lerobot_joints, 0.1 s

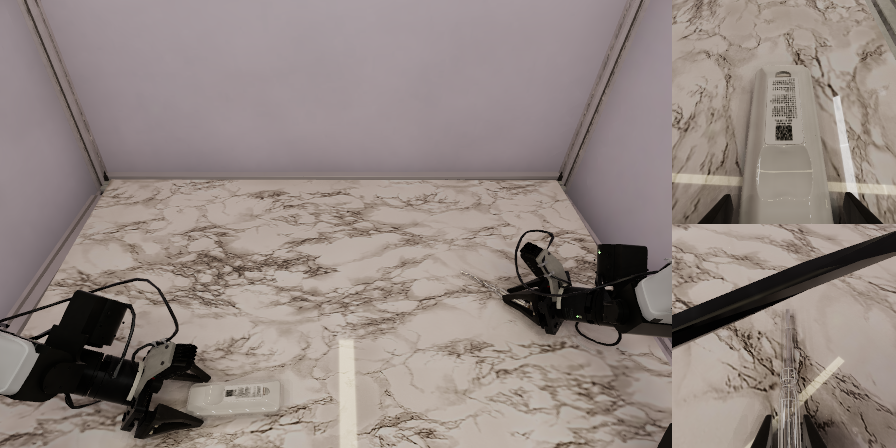R joints -6 104 30 29 -45 -36, 357 -323 13, 58 64 -50, 74 -67 0, 19. L joints -21 79 13 6 51 52, 160 204 15, 4 -84 -54, -100 -6 1, 66. Camera -167 13 628, 76 -2 -64, -1 -100 1
{"right_j1.pos": -6.0, "right_j2.pos": 104.4, "right_j3.pos": 30.0, "right_j4.pos": 28.9, "right_j5.pos": -44.9, "right_j6.pos": -35.5, "right_grip.pos": 20, "left_j1.pos": -20.5, "left_j2.pos": 79.0, "left_j3.pos": 13.4, "left_j4.pos": 6.0, "left_j5.pos": 50.7, "left_j6.pos": 51.7, "left_grip.pos": 70}

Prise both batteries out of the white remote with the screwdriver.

{"right_j1.pos": -6.1, "right_j2.pos": 104.4, "right_j3.pos": 30.3, "right_j4.pos": 27.9, "right_j5.pos": -44.5, "right_j6.pos": -35.2, "right_grip.pos": 0, "left_j1.pos": -20.5, "left_j2.pos": 79.0, "left_j3.pos": 13.2, "left_j4.pos": 6.5, "left_j5.pos": 50.8, "left_j6.pos": 51.7, "left_grip.pos": 26}
